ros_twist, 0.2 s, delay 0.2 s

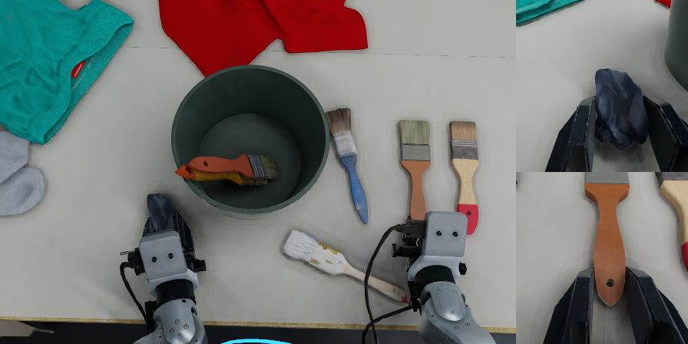R 293 -218 9, 83 1 -56, 1 -100 0, 21. L 270 138 22, 90 26 -35, 27 -96 0, 34. Camera 92 17 842, 30 0 -95, 5 -100 2

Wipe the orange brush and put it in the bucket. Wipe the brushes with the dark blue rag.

right_twist: {linear: {x: 0.000, y: 0.000, z: 0.000}, angular: {x: 0.01, y: -0.01, z: -0.01}}
right_gripper: {position: 0.000}
left_twist: {linear: {x: 0.006, y: -0.003, z: 0.009}, angular: {x: 0.01, y: -0.04, z: -0.02}}
left_gripper: {position: 0.000}
